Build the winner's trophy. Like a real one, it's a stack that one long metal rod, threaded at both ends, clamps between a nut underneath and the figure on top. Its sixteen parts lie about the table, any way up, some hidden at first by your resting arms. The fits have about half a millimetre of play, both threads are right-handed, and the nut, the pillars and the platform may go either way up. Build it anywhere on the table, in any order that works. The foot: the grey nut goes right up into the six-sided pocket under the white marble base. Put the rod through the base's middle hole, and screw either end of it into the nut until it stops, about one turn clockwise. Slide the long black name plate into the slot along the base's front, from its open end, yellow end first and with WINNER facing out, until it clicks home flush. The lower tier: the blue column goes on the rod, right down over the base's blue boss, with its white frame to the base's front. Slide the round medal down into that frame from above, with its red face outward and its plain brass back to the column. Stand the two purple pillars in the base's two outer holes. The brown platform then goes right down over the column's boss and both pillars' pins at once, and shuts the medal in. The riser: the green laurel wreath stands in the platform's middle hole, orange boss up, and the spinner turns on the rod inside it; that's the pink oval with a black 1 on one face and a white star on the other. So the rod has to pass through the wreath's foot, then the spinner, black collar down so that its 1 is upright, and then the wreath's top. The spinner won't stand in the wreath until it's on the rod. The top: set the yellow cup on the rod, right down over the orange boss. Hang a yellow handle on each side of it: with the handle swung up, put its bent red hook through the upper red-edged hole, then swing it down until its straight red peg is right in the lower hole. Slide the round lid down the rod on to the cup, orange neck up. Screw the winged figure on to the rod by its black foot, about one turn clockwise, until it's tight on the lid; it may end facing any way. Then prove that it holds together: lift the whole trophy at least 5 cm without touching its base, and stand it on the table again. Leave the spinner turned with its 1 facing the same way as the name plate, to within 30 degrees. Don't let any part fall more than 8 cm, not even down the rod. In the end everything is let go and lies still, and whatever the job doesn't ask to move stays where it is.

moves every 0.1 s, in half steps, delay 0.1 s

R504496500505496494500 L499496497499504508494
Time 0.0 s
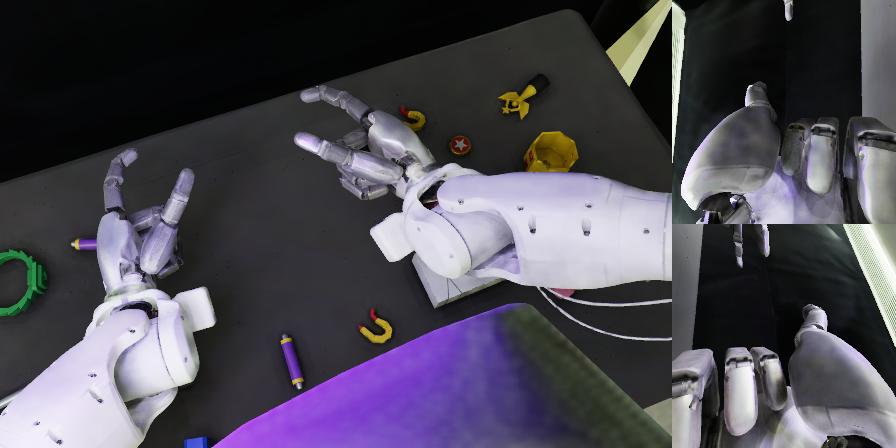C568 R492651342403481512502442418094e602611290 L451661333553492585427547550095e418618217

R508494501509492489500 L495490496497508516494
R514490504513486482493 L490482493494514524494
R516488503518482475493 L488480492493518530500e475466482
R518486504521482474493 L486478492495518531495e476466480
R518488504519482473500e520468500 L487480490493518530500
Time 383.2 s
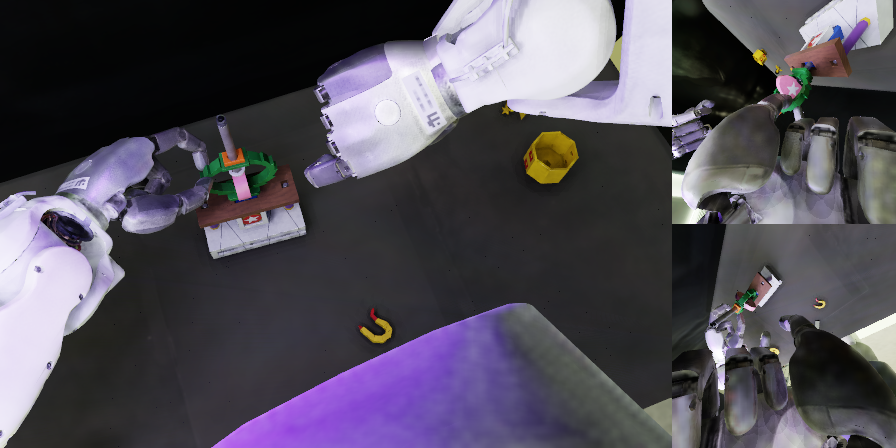C568 R503625319477595522596518523025e597546286 L464654330568568527466497594010e415614216

L500508500
L500506500
hold
hold
hold
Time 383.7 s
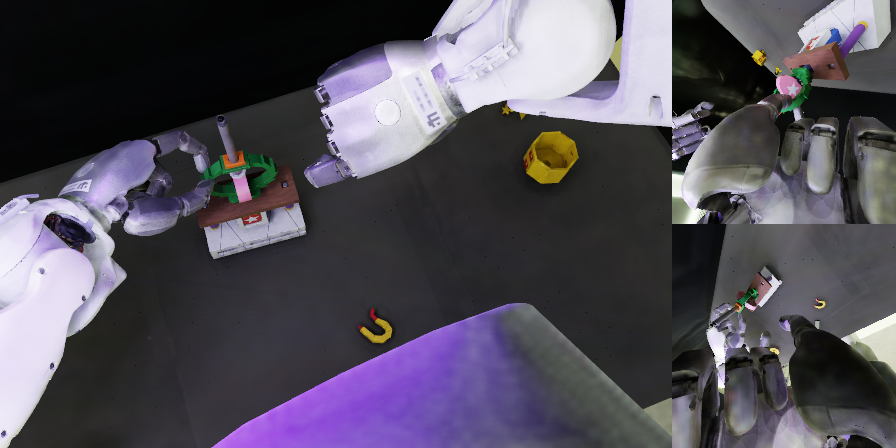C568 R503625319477595522596518523025e597546286 L464655330568568527466497594010e415614216

hold
L500502500
L500504500499498497492
L500506500
L500506500
L500506500
L501504498
L501504498
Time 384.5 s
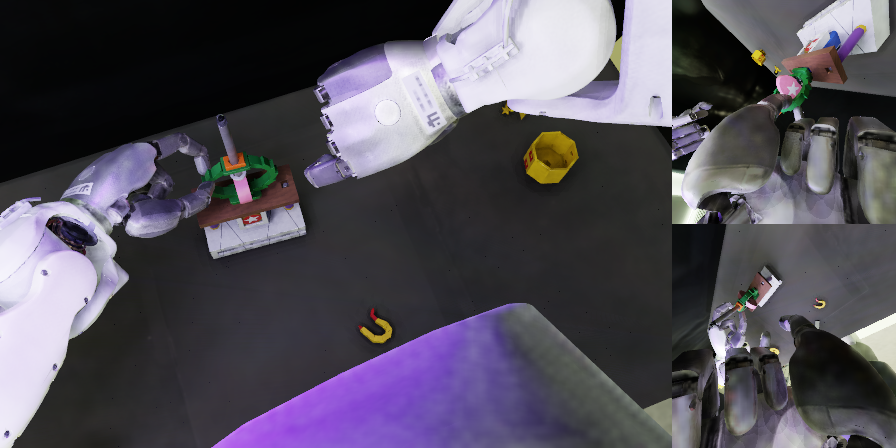C568 R503625319477595522596518523025e597546286 L464656330569568527465498594010e416615216

L500504500
L500506500
L500506500
L500506500
L500504500
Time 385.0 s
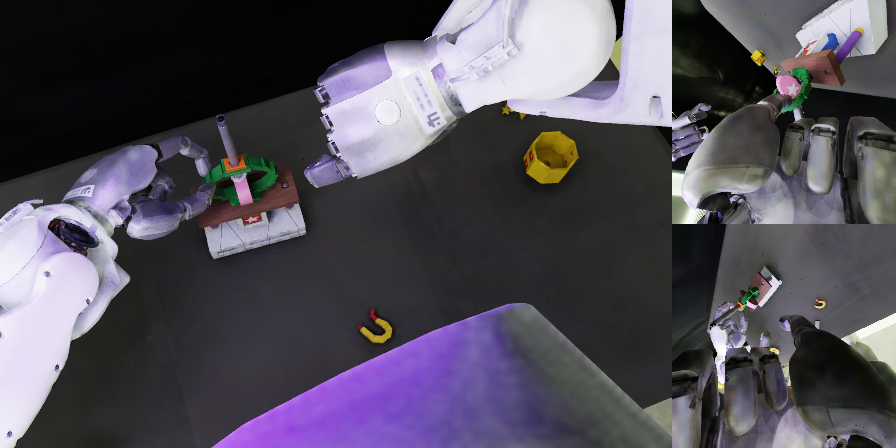C568 R503625319477595522596518523025e597546286 L464657330569568527465498594010e416615216

hold
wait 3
L501502498500500500516
L500502500500500500516
L500502500499500502513
hold
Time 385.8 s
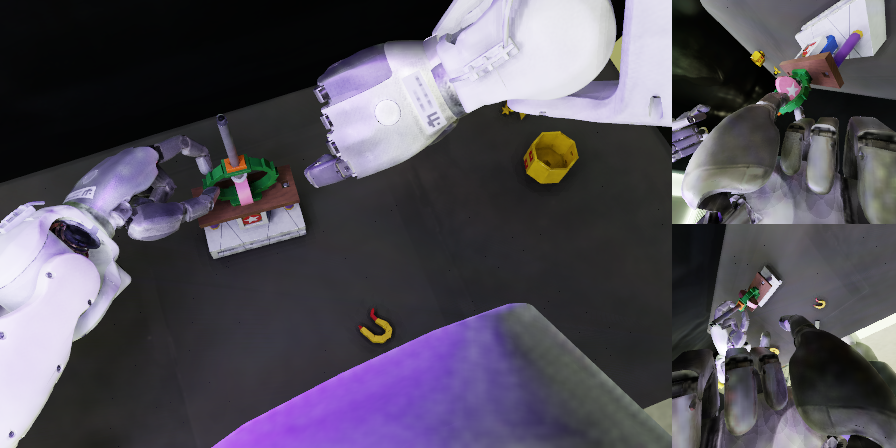C568 R503625319477595522596518523025e597546286 L464658329568568527465498594021e416615216

hold
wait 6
L489488495
L478478490
L472472489
L472472489
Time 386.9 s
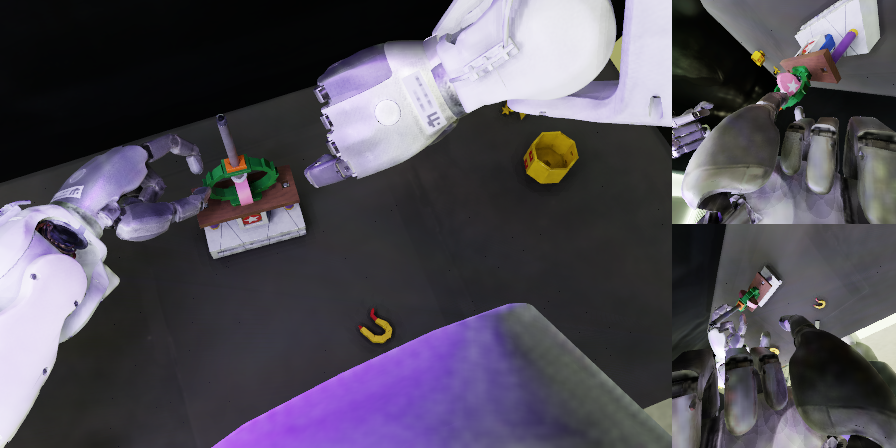C568 R503625319477595522596518523025e597546286 L460654328568568527465498594021e414613214

L483482494
L495494498
hold
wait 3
L498500499509498500500e501512489
L487496494530492501500e503532464
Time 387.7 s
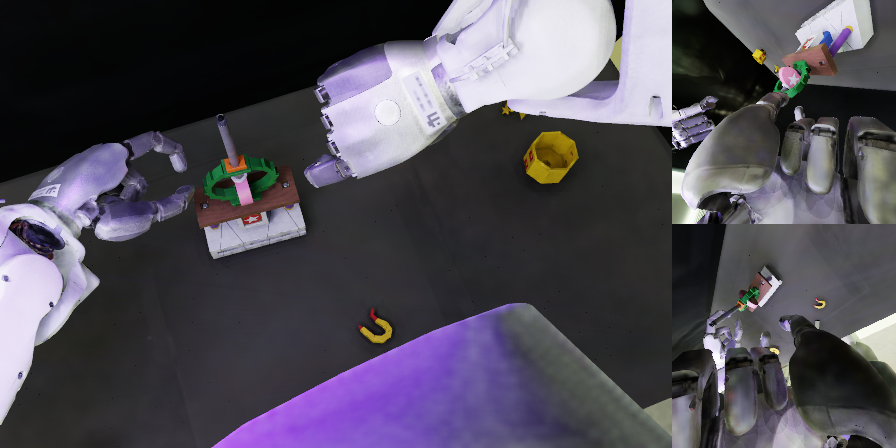C568 R503625319477595522596518523025e597546286 L457651327567566533464491593021e413614210

L476492485542488504500e505544445
L477494483532490506500e506534452
L489500491514496502500e503514479
L499500497
hold
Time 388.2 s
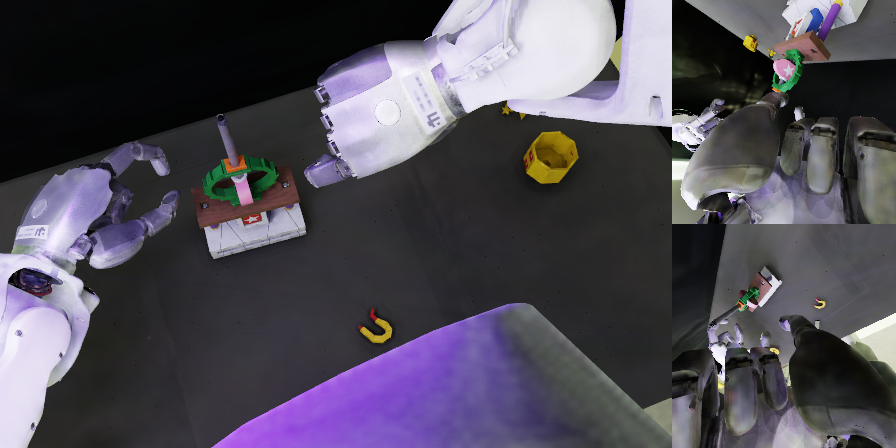C568 R503625319477595522596518523025e598549287 L454650325564560548459473587021e414619203

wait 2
R518516528496512500500e508512506
R576562594481542502500e527544517
R660626654467576500500e549578522
R746680660462596492500e562598517
R664618583477558492500e541560506
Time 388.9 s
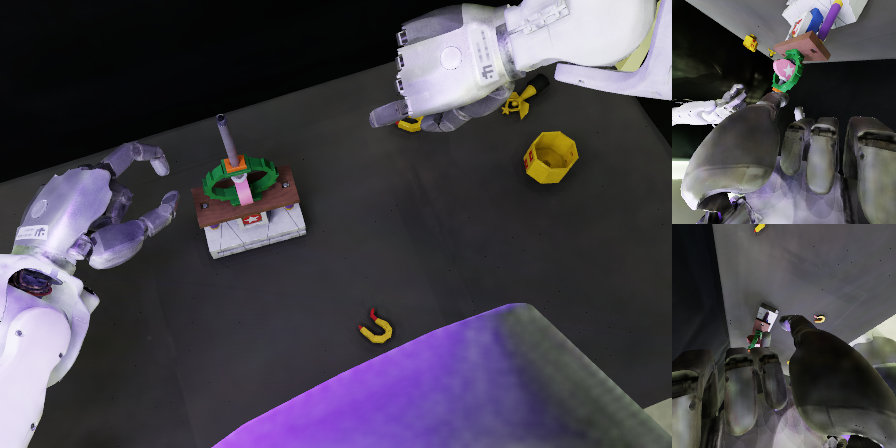C568 R535649347487598512594516471025e605559289 L454650325564560548459473587021e414619203

R681618547481554489500e538556498
R744646543476568485500e548568491
R708620511481554485500e540554490
R582544498493520492500e516520494
R513506501
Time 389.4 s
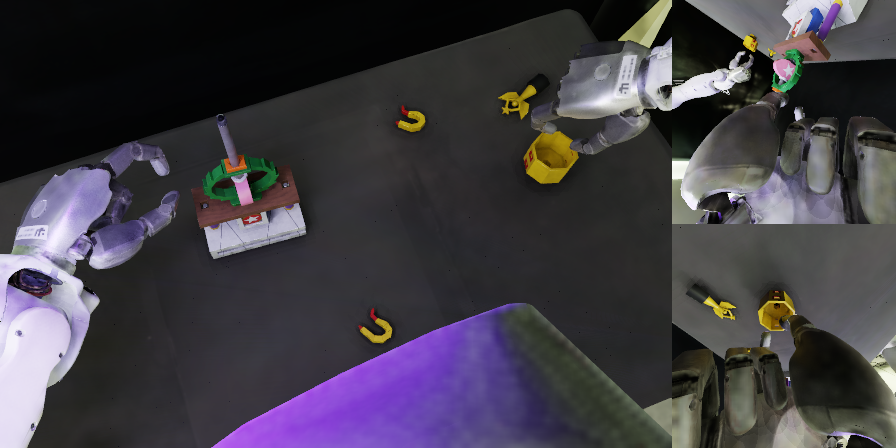C568 R577675354500600501575501434025e614572288 L454650325564560548459473587021e414619203

hold
hold
hold
R501508498500500500540
R501514498500500500540
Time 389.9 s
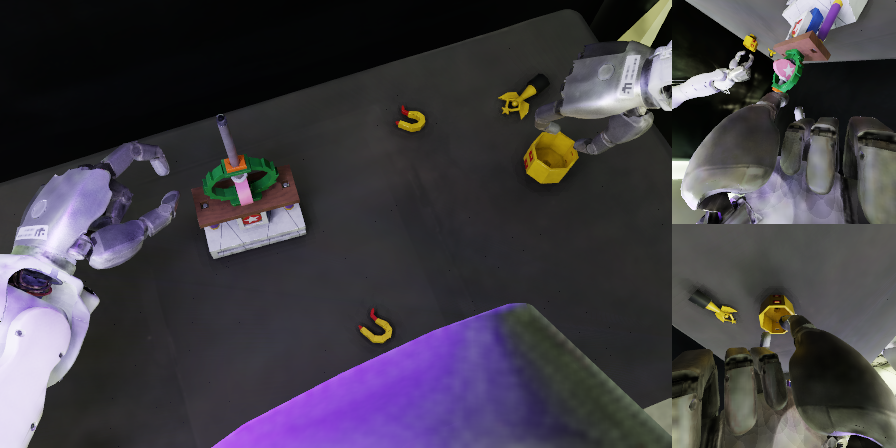C568 R577675354500600500575500434044e614573288 L454650325564560548459473587021e414619203

R500514500500500500530
R499512502500500500512
R499514502500500500506
R499514502
R500508500
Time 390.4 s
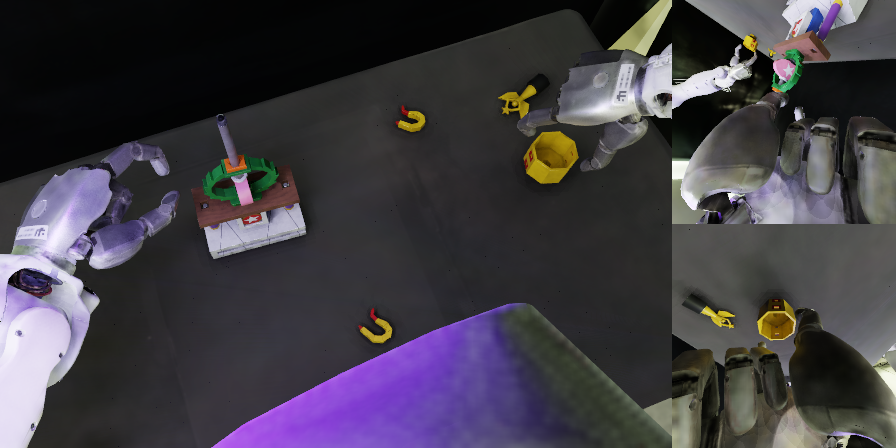C568 R577679354500600500575500434073e613575290 L454650325564560548459473587021e414619203

R498506499
R497508501
R499510502
R500506500
R500504500
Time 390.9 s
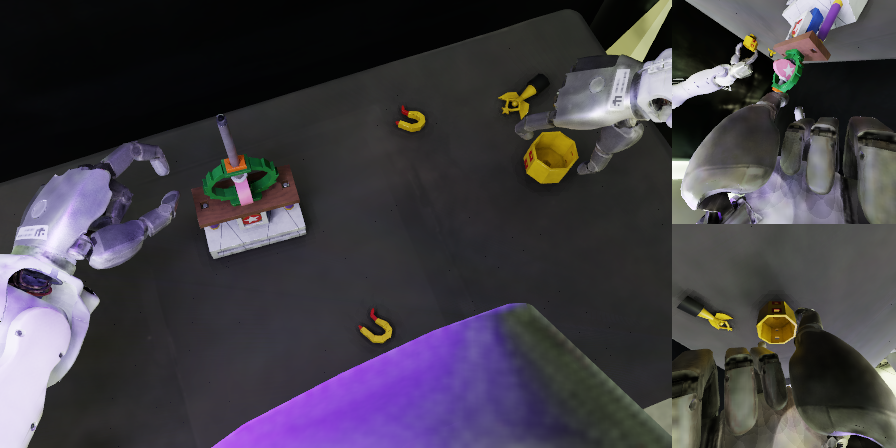C568 R577681354500600500575500434073e612576290 L454650325564560548459473587021e414619203

R499504502
R499506502
R500508500
R500508500
R497506501
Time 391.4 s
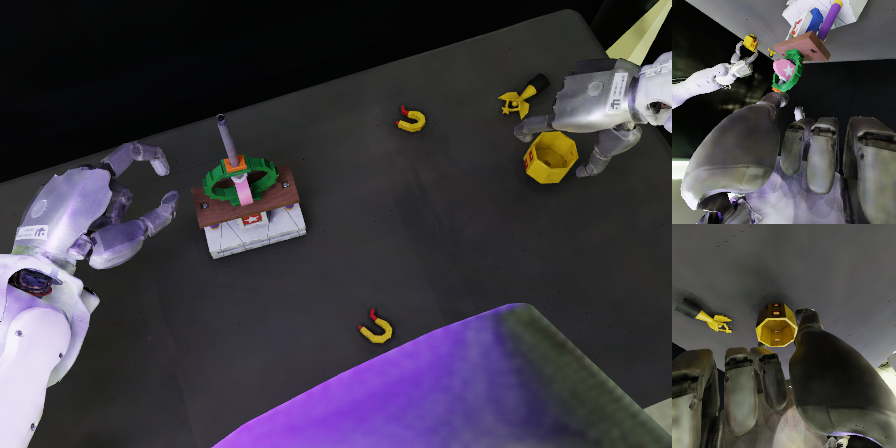C568 R577683354500600500575500434073e611577291 L454650325564560548459473587021e414619203

R497506501
R500506500
R500506500
R499506502
R499506502
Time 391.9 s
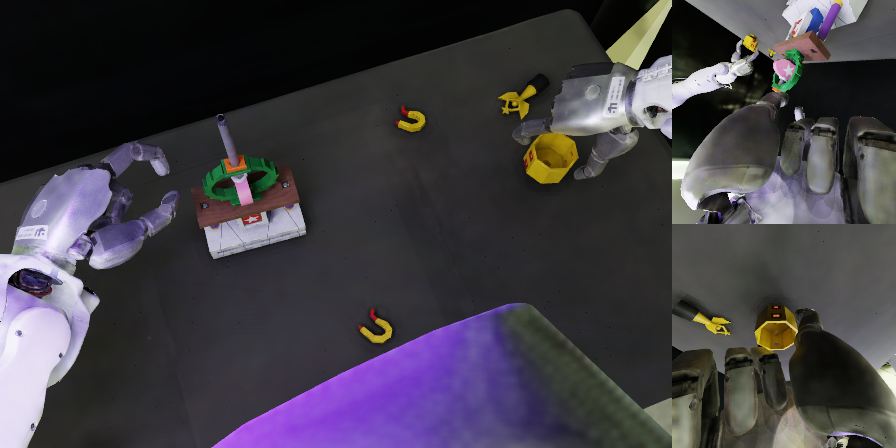C568 R577684354500600500575500434073e610578291 L454650325564560548459473587021e414619203

hold
R499500502502502501460e491496505
R499500502502502501460e491494505
R498500499500500500460
R500500500499500502460
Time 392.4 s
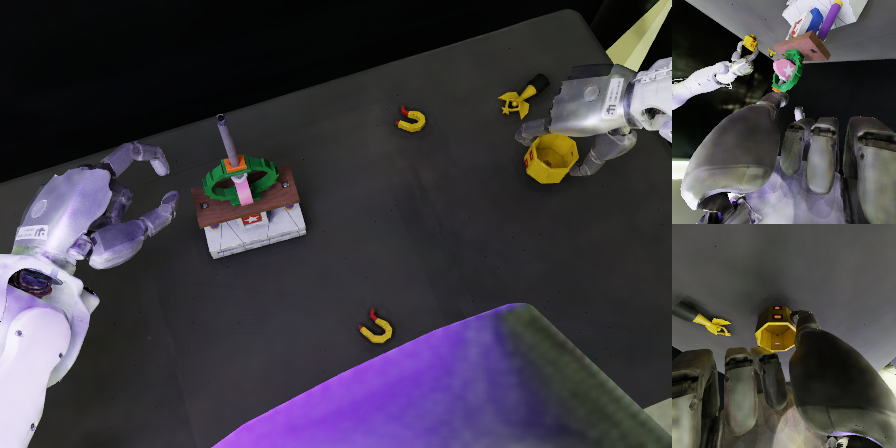C568 R577685354500600500575500434057e609578292 L454650325564560548459473587021e414619203

R502500501500500500460
hold
hold
hold
hold
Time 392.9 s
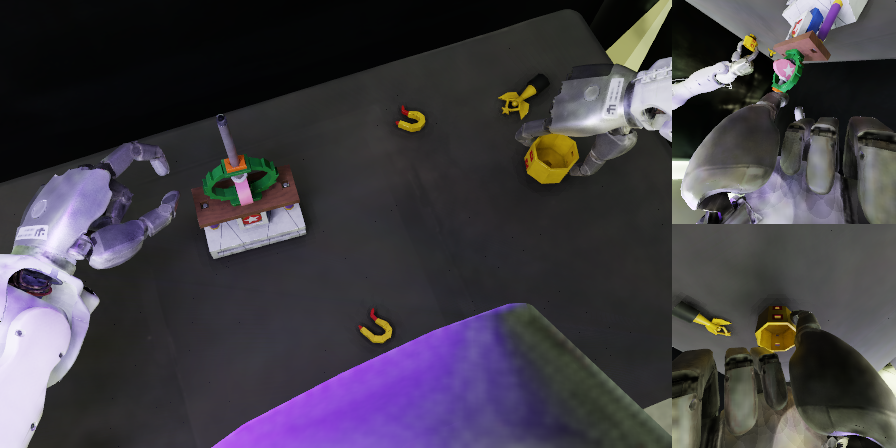C568 R577685354500600500575500434057e609578292 L454650325564560548459473587021e414619202

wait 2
L477466512507484494500e499500493
L428406527521456479500e496502474
L417400524521452474500e497504472
L457454507508476488500e500502487
L494494499
hold
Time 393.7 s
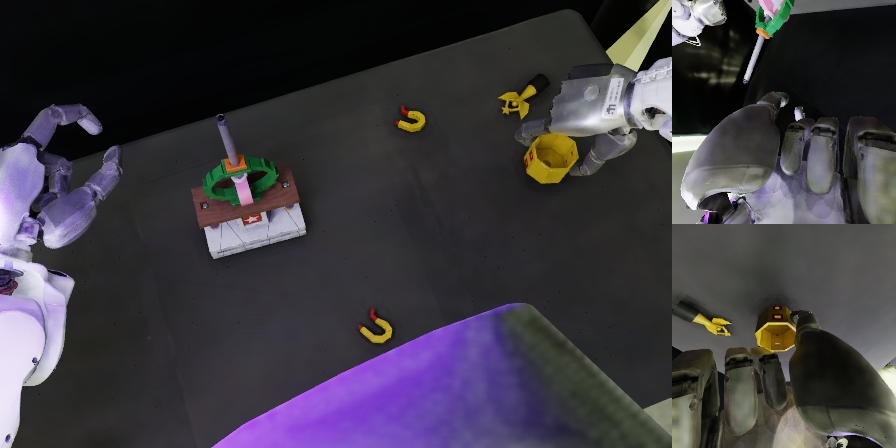C568 R577685354500600500575500434057e610577292 L442634329555546570435471570021e414619199

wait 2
R500478500
R500456500
R500470500
R501494498
R503502497
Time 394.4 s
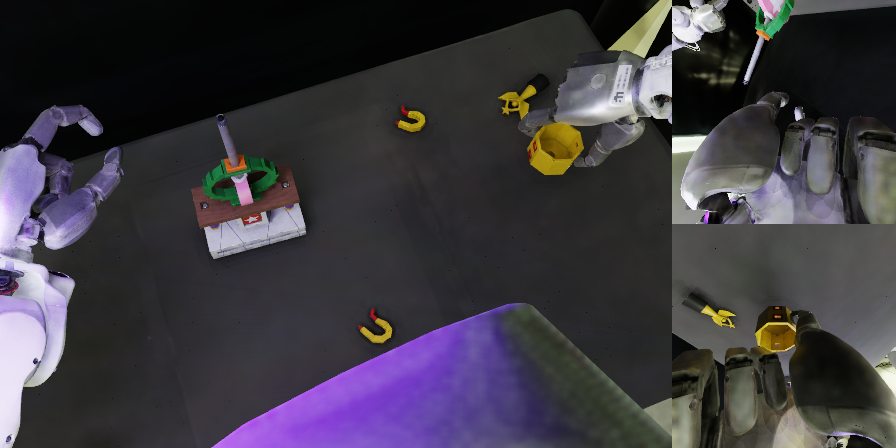C568 R577679354500600501575501434057e611574291 L442634329555546570435471570021e414619199

hold
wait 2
R485492509e494498504
R445462530504498502490e478488510
R390422553506498501490e459474519
R339386563508496501490e437462522
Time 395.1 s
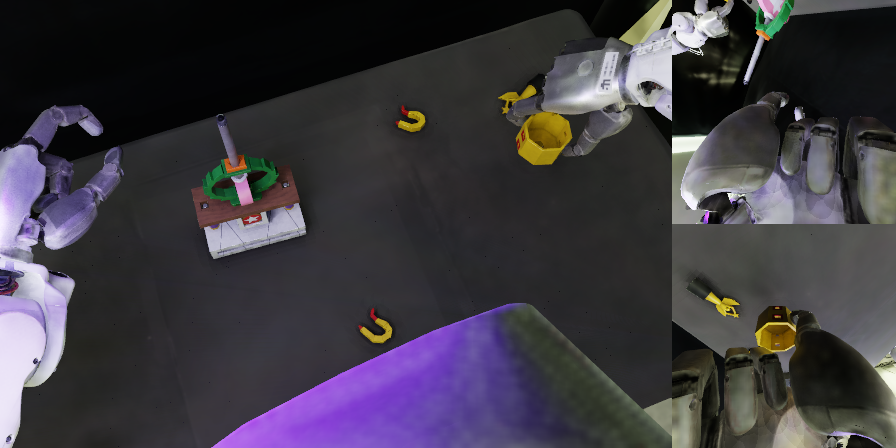C568 R565671360500600503575502434057e605571292 L442634329555546570435471570021e414619199

R300356549507494503490e422452522
R273336520505490502490e412446515
R263328480504486502490e404442507
R268332436499484502490e403440495
R288344401496484500490e407444486
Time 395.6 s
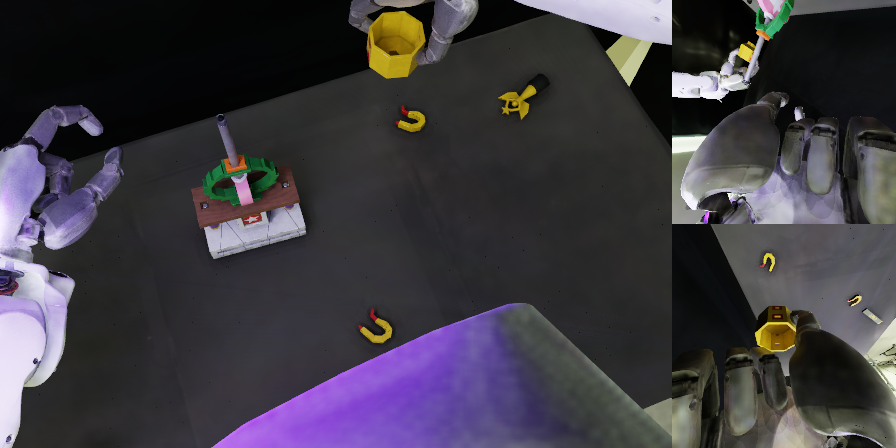C568 R506628360497600506581506442057e584558295 L442634329555546570435471570021e414619199

R321366381495484498490e416452482
R360394379495484496490e429460478
R401426398495486496490e446472480
R446460436497492497490e468484488
R480486476e487494494
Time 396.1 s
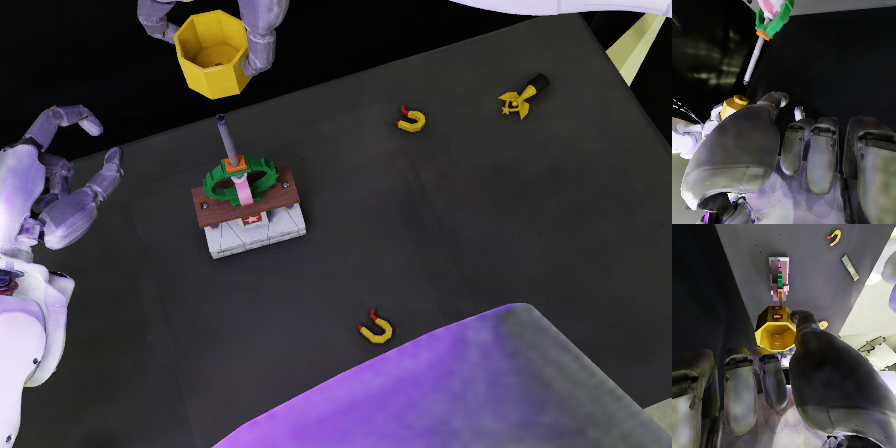C568 R474603334500600501588501452057e568548291 L442634329555546570435471570021e414619199

R497498497
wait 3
R500502500
R500506500499498502490
R500508500
R500508500
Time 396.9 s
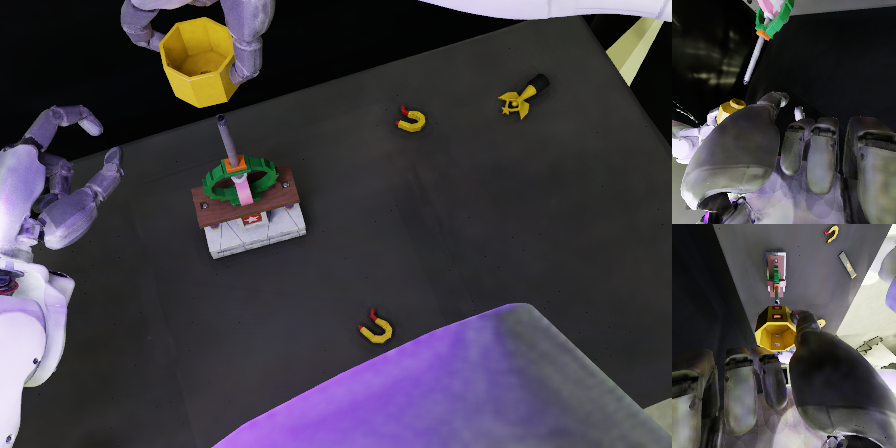C568 R473604333499600501588501453057e567548291 L442634329555546570435471570021e414619199

R500506500
R500506500
R502508501
R502508501
R499508502
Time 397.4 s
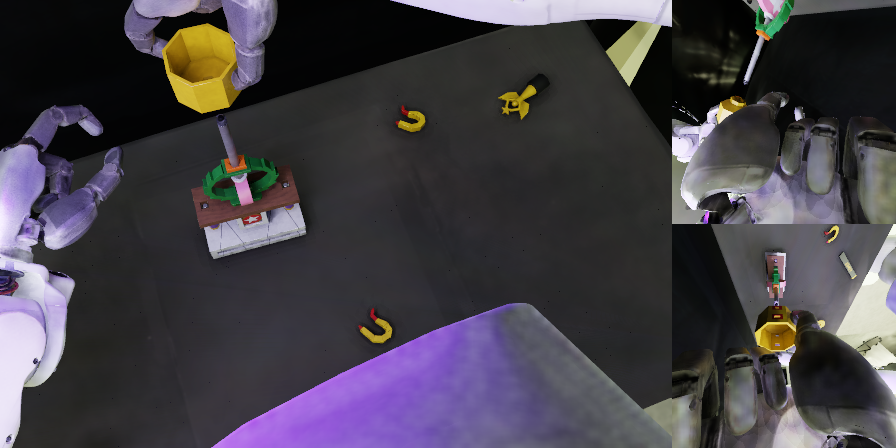C568 R474606333499600501588501453057e567549291 L442634329555546570435471570021e414619199

R499506502
R500506500
R500506500
R500508500
R500508500
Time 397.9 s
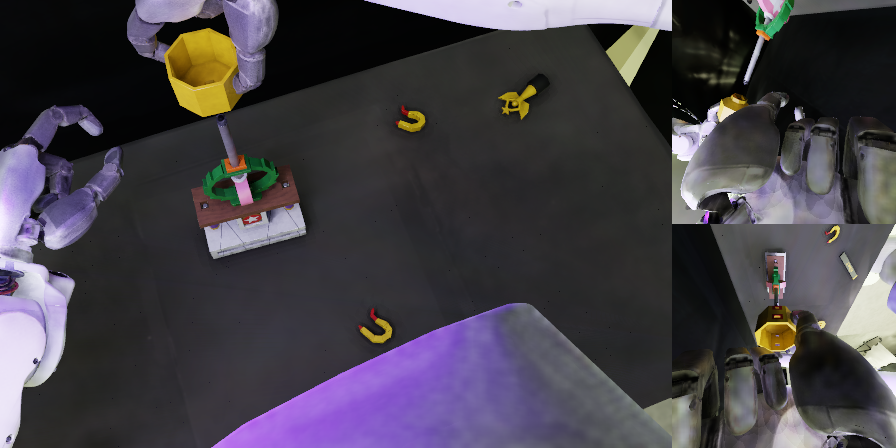C568 R474607333499600501588501453057e567549291 L442634329555546570435471570021e414619199

R499506502
R499506502
R500506500
R500508500
R500508500
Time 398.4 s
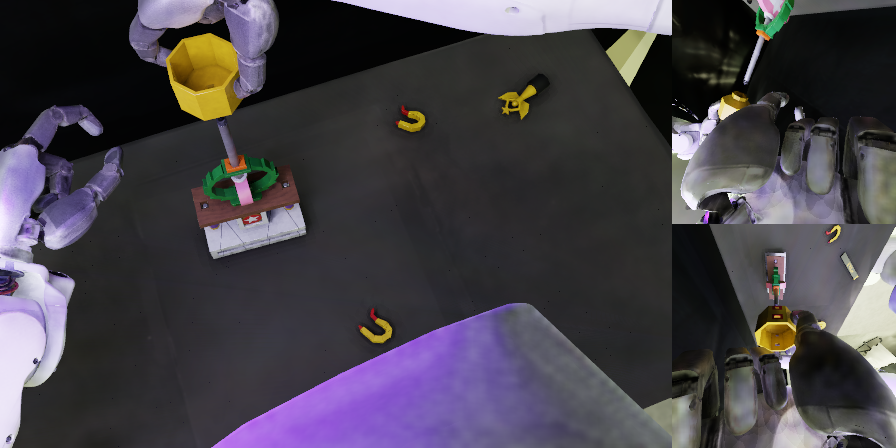C568 R473609333499600501588501453057e567550292 L442634329555546570435471570021e414619199

R500506500
R499506502
R499508502
R500508500
R500506500e504510506
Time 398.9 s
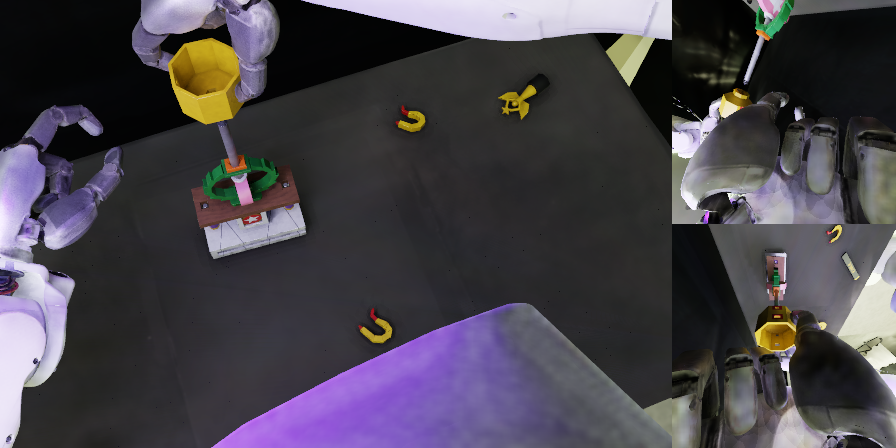C568 R473611333499600501588501453057e567551292 L442634329555546570435471570021e414619199

R500506500e504510506
R502506501
R500508500
R499508502
R499508502
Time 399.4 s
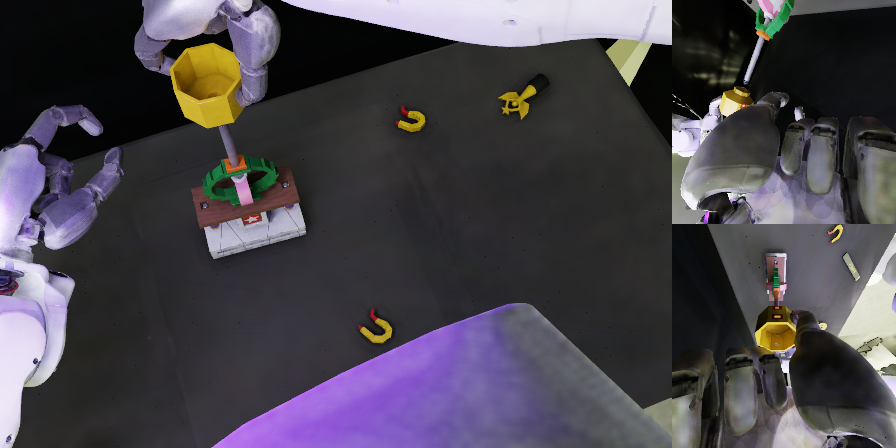C568 R473612333499600501588501453057e568552293 L442634329555546570435471570021e414619199

R500506500
R500506500
R500506500
R500508500
R500508500
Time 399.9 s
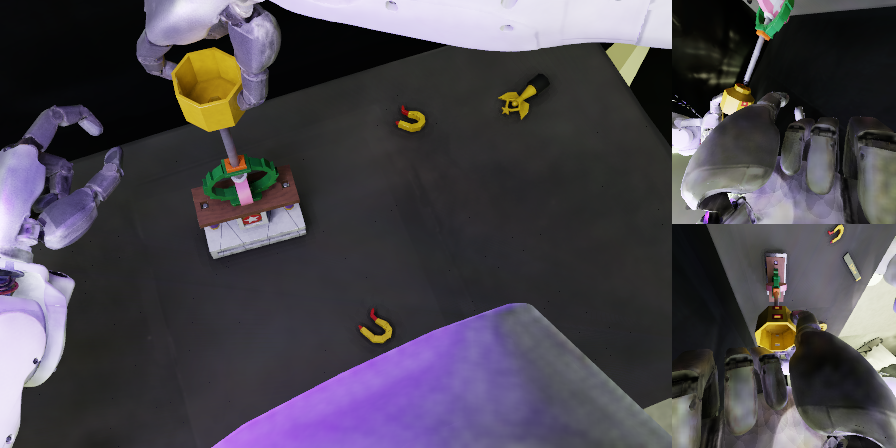C568 R473614333499600501588501453057e568553293 L442634329555546570435471570021e414619199

R500506500
R499506502
R499508502
R500508500
R500508500
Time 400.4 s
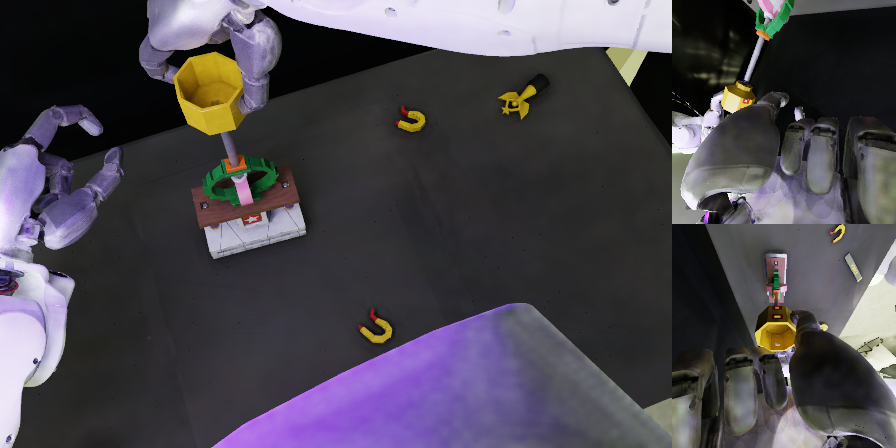C568 R473615333499600501588501453057e568553294 L442634329555546570435471570021e414619199

R500506500
R500504500
R499506502
R499508502
R500508500
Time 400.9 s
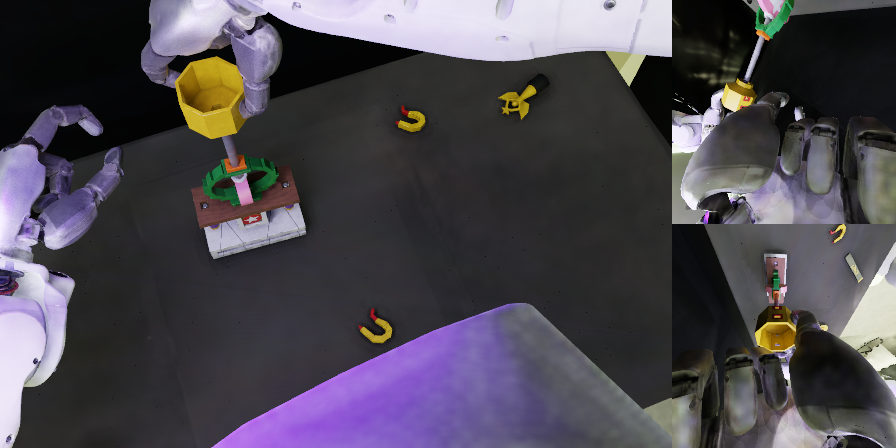C568 R473617333499600501588501453057e568554294 L442634329555546570435471570021e414619199

R500506500
R500506500
R500508500
R500508500
R499508502
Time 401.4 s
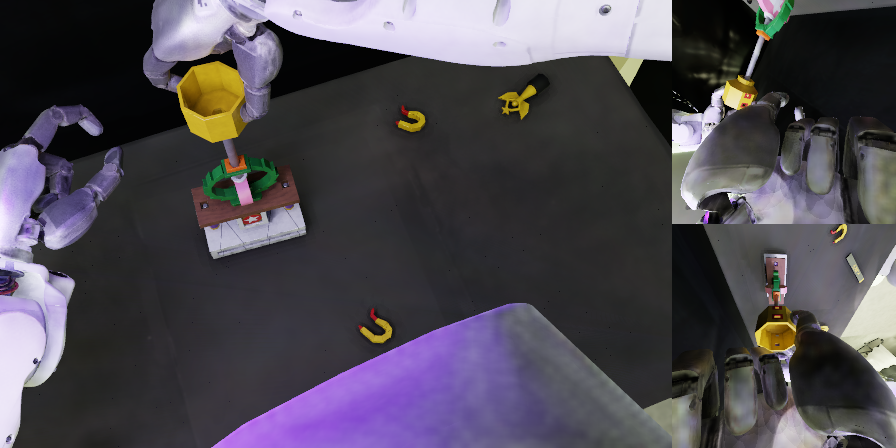C568 R473619333499600501588501453057e567555294 L442634329555546570435471570021e414619199

R499504502
R500504500
R500506500
R500508500
R500506500
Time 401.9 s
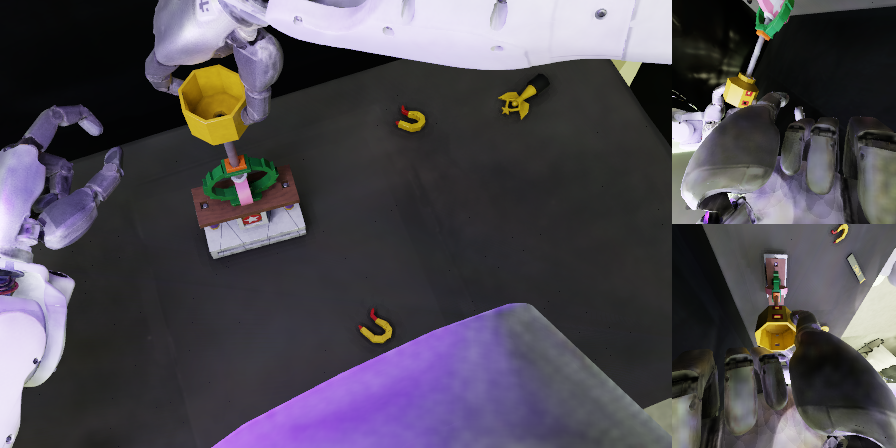C568 R473620333499600501588501453057e567555295 L442634329555546570435471570021e414619199

hold
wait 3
R500512500
R500524500500498500490
R500528500
R500518500
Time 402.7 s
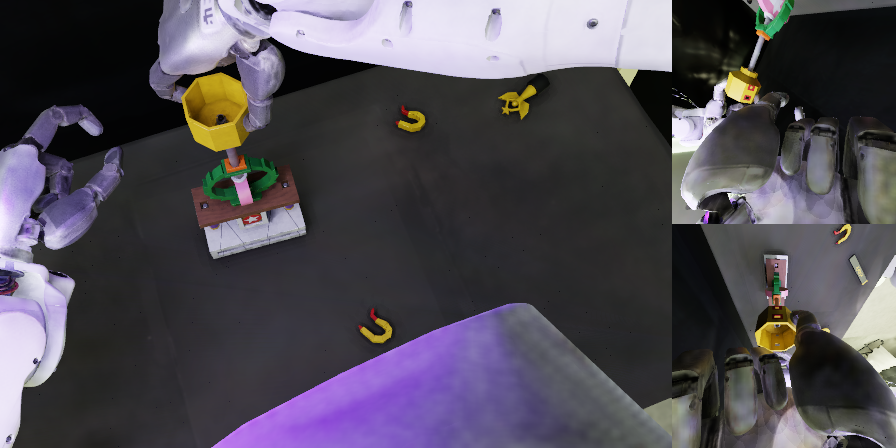C568 R473624334499600501589501453057e567557295 L442634329555546570435471570021e414619199

R500516500
R500520500
R500520500
R498518499
R498516499
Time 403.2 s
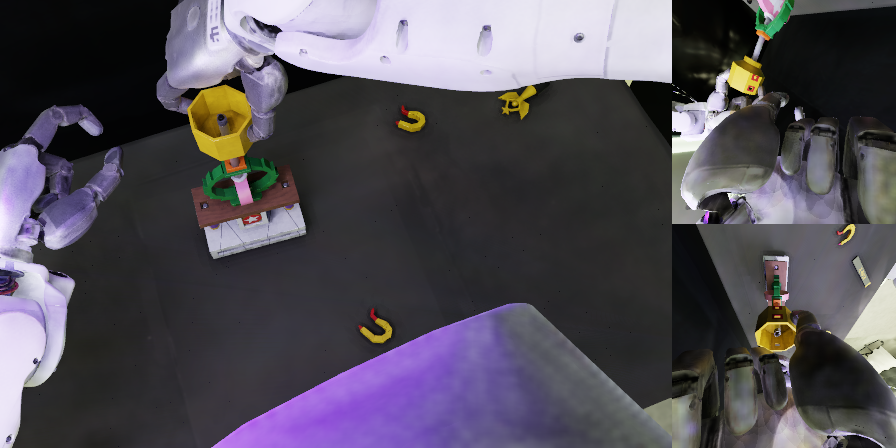C568 R473629334499600501589501453057e567559296 L442634329555546570435471570021e414619199

R500514500
R500514500
R500512500
R501510498
R498510499
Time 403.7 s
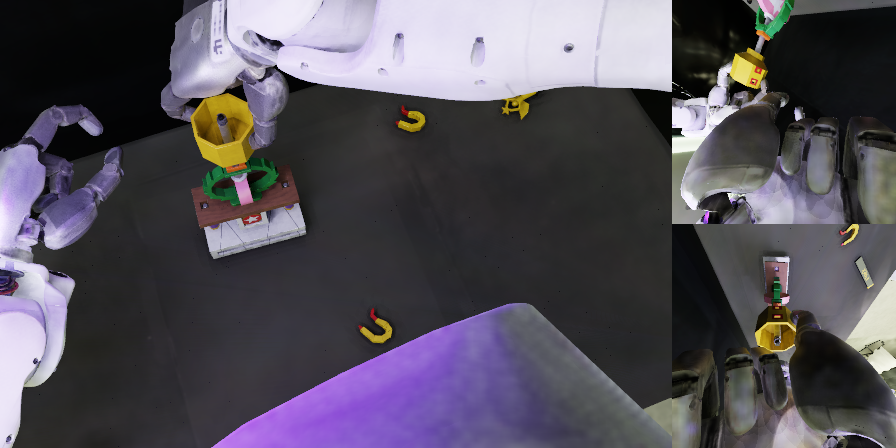C568 R474632333499600501589501454057e566560297 L442634329555546570435471570021e414619199

R498510499
R500508500
R500506500
R500506500
R500506500
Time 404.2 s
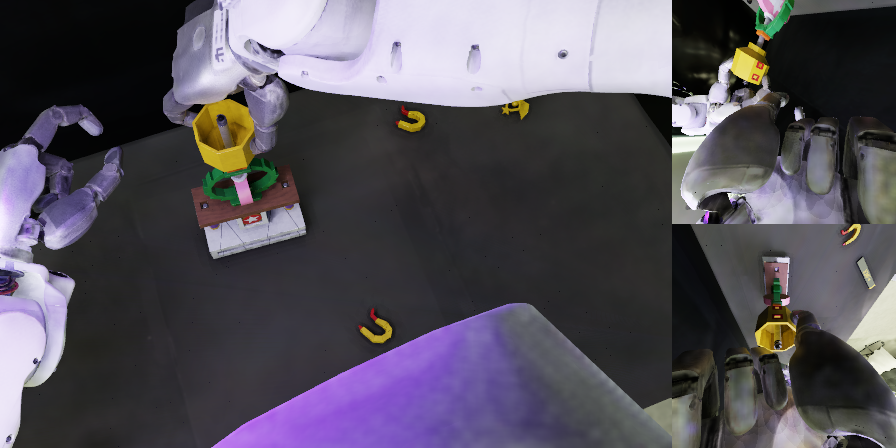C568 R473634334499600501589501454057e566561297 L442634329555546570435471570021e414619199

R500508500
R500508500
R498508499
R498506499
R500506500
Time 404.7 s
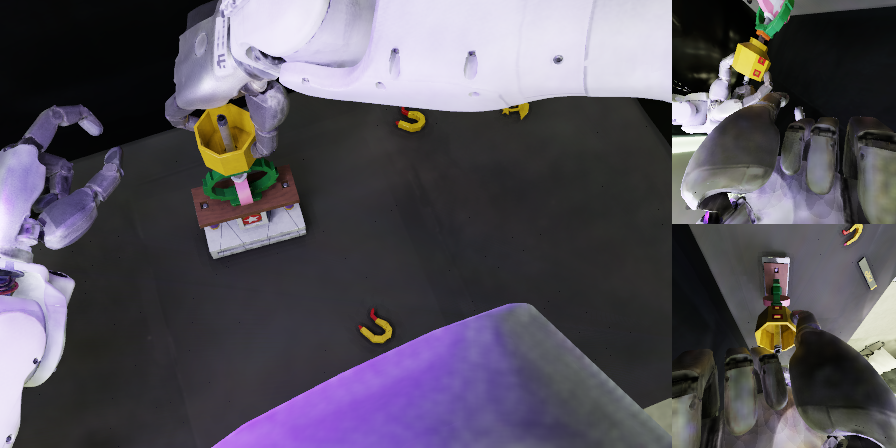C568 R473636333499600501589501454057e566562297 L442634329555546570435471570021e414619199

R500506500
R500506500
hold
hold
hold
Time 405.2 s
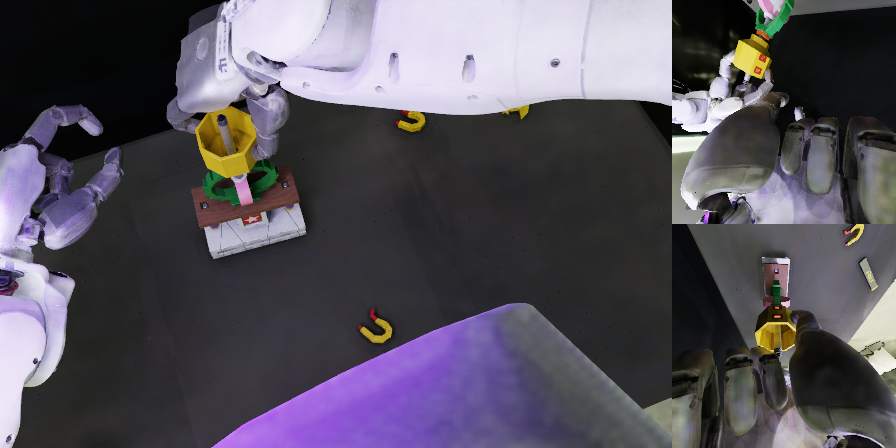C568 R473637333499600501589501454057e566563297 L442634329555546570435471570021e414619199

hold
R500502500
R500506500
R501506498
R501504498
R500504500
R500506500
R500506500
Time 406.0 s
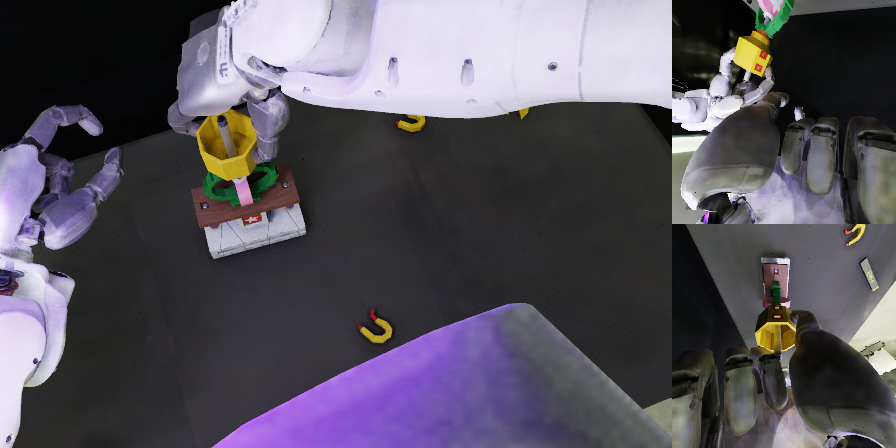C568 R473639333499600501589501454057e565563297 L442634329555546570435471570021e414619199

R500506500
R500504500
R500504500
R500506500
hold
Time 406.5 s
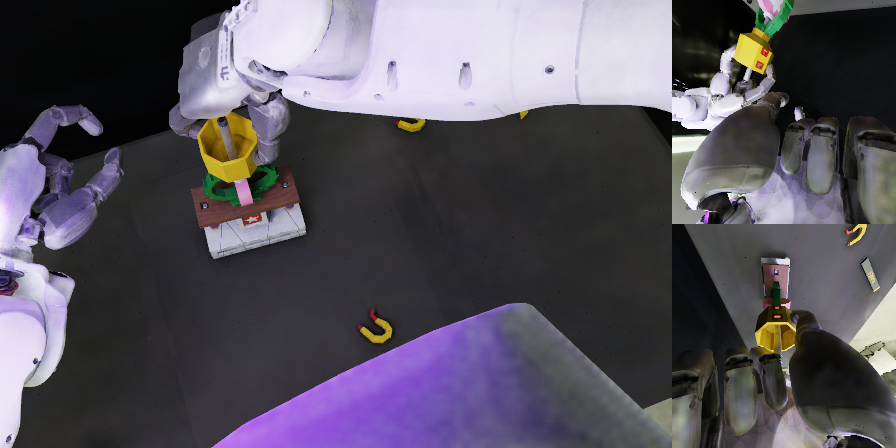C568 R473640333499600501589501454057e565564298 L442634329555546570435471570021e414619199

hold
hold
hold
R500500500500500500517
R500500500500500500517
R500500500500500500516
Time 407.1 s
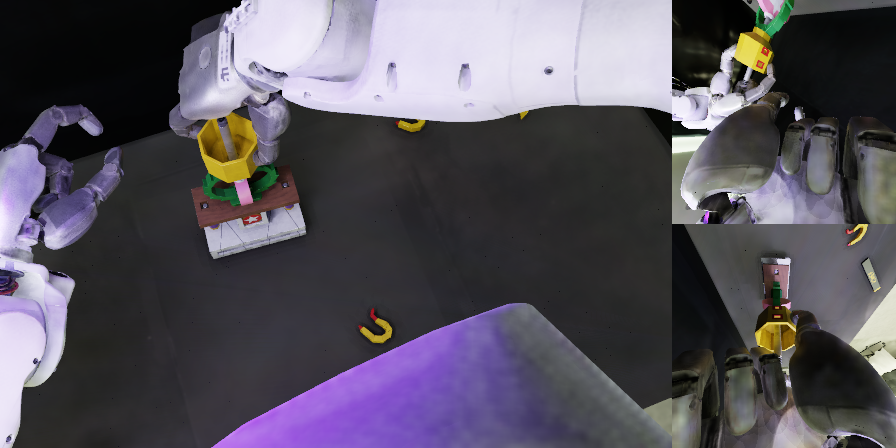C568 R473640333499600501589501454068e565564298 L442634329555546570435471570021e414619199

hold
hold
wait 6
R500472500
R500446500
R500430500
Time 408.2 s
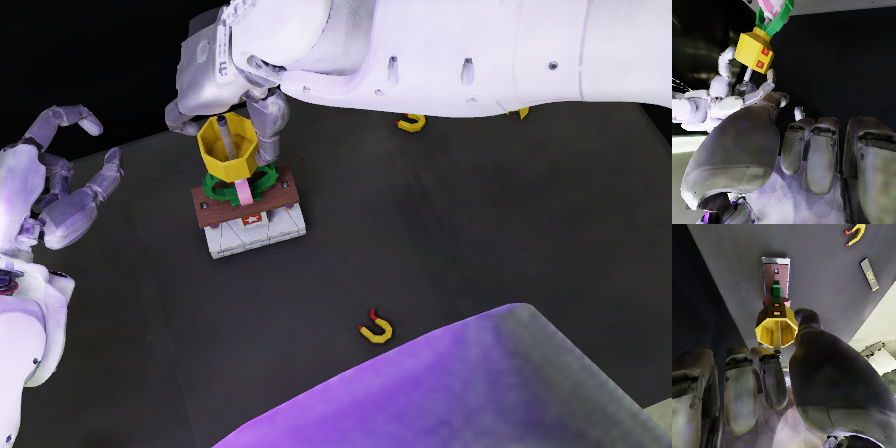C568 R473634333499600501589502454070e566562297 L442634329555546570435471570021e414619199

R503428499
R503458499
R500490500
hold
hold
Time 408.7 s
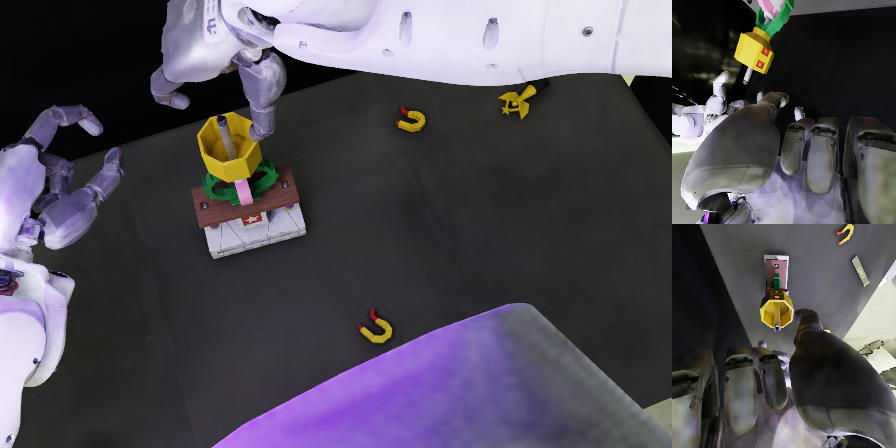C568 R473625333499600501589502454070e569558296 L442634329555546570435471570021e414619199

hold
R531504519493510501500e522508505
R587512555479526502500e560524512
R599516563478530501500e567530513
R551510532488516501500e534516507
R511502505
hold
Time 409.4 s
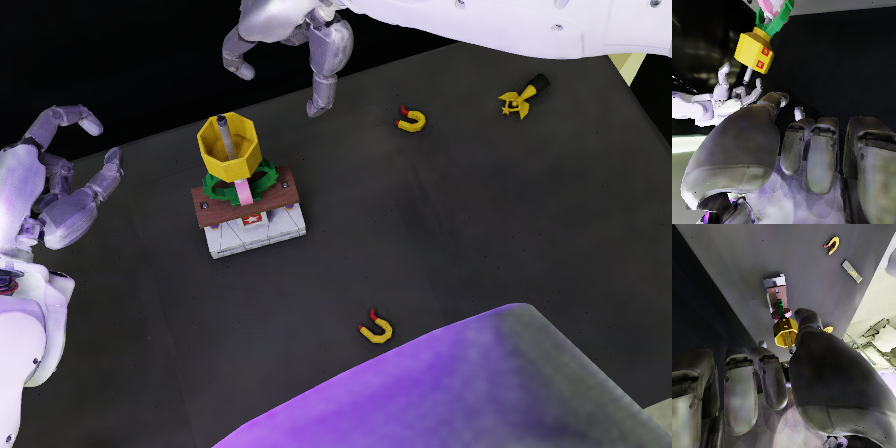C568 R488628342497599489580496440070e577562297 L442634329555546570435471570021e413619199

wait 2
L524492496501506503500e500498500
L586472480500518509500e497494501
L644452458500530515500e493488501
L665446437500536520500e492486503
L643452431502532521500e493486501
